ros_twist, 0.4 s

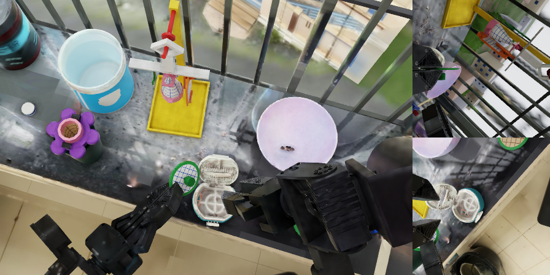R 288 -44 148, 31 35 -88, -30 92 26, 28. L 319 59 123, 56 -81 -13, -59 -51 63, 3. Camera 174 34 891, 28 -6 -96, -21 -98 0

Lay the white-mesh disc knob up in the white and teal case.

right_twist: {linear: {x: 0.025, y: 0.050, z: 0.025}, angular: {x: 0.12, y: -0.15, z: 0.10}}
right_gripper: {position: 0.029}
left_twist: {linear: {x: -0.005, y: -0.003, z: -0.004}, angular: {x: -0.02, y: 0.02, z: -0.02}}
left_gripper: {position: 0.000}
